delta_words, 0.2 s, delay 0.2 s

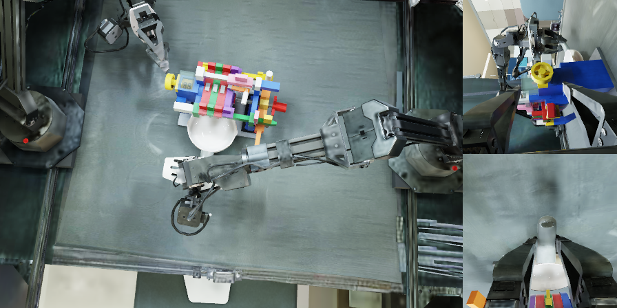R -64 984 193, 1 98 19, -98 -2 18, 22. L -151 901 424, 34 1 -94, 2 100 2, 54. Camera 1031, 0 97 23, 100 0 0

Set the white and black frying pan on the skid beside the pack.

R right 5 down 3 away 14 tipaway 0 close 22 L right 0 tipaway 0 open 1
